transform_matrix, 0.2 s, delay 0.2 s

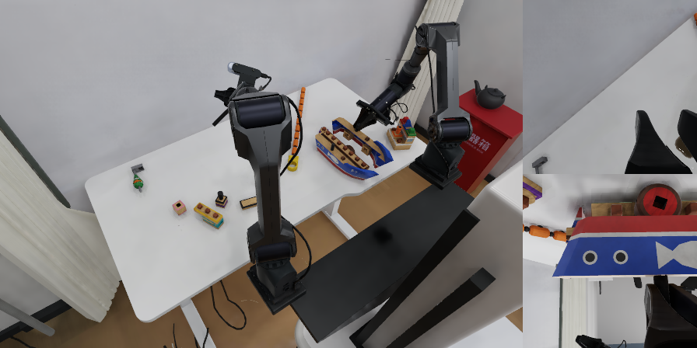R 280 -295 128, 1 88 -48, -100 2 2, 12. L 441 105 321, 73 -32 -61, -58 -76 -29, 32. Camera -257 508 932, 53 -37 -77, -57 -82 0
right matrix: -0.027 -1.000 0.006 0.280 -0.482 0.018 0.876 -0.295 -0.876 0.020 -0.483 0.128; gripper: 0.012
left matrix: 0.368 -0.580 0.726 0.441 -0.563 -0.761 -0.322 0.105 0.740 -0.290 -0.607 0.321; gripper: 0.032

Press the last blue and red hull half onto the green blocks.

right matrix: -0.024 -0.999 0.035 0.288 -0.513 0.043 0.857 -0.300 -0.858 0.003 -0.514 0.096; gripper: 0.000
left matrix: 0.369 -0.581 0.725 0.441 -0.564 -0.760 -0.322 0.106 0.739 -0.291 -0.608 0.320
